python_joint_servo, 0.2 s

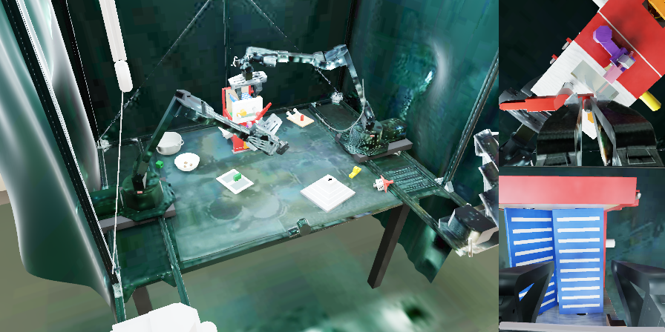R joints -25 27 -31 -13 89 66, 251 -29 217, 24 -5 -97, -1 -100 4, 54. L joints -12 32 3 81 86 9, 99 -11 183, 97 -19 -15, 3 70 -71, 7. Camera -1021 484 936, 73 -30 -62, -38 -93 0
right.servo_j([-0.440, 0.471, -0.544, -0.227, 1.561, 1.145])
right.gripper.move(0.054)
left.servo_j([-0.217, 0.567, 0.044, 1.418, 1.509, 0.158])
left.gripper.move(0.007)

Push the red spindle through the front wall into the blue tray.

right.gripper.move(0.055)
left.servo_j([-0.186, 0.562, 0.049, 1.428, 1.493, 0.162])
left.gripper.move(0.000)
